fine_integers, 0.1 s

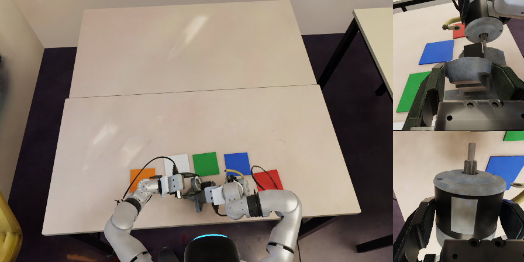R 289 -104 92, 33 -19 -92, 94 13 31, 68. L 313 26 103, 14 -96 -24, -98 -9 -20, 50. Camera -18 41 1085, 48 -2 -88, -5 -100 0
28887,-10417,9195,18473,20432,1158,6788,31271,2600,10285,13978,-14857,13077,5037

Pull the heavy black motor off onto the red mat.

29238,-11843,9399,19557,19558,3368,4990,31268,2423,10224,14070,-14997,13001,3037
